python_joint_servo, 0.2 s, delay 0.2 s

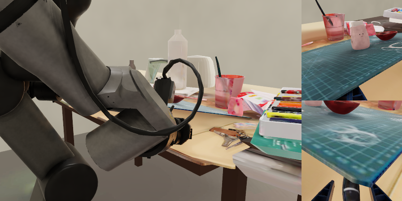R joints 34 -49 15 -96 17 -41 -54, 218 -237 7, 70 64 -31, 68 -74 1, 42. L joints 46 22 -29 -106 -22 -42 78, 172 59 69, 83 -56 -1, -56 -83 0, 0. Camera -142 -729 222, 51 83 -22, 85 -52 0
right.servo_j([0.586, -0.864, 0.255, -1.667, 0.299, -0.722, -0.948])
right.gripper.move(0.042)
left.servo_j([0.810, 0.377, -0.510, -1.851, -0.376, -0.741, 1.362])
left.gripper.move(0.000)

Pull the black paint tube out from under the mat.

right.servo_j([0.553, -0.854, 0.277, -1.686, 0.309, -0.679, -0.937])
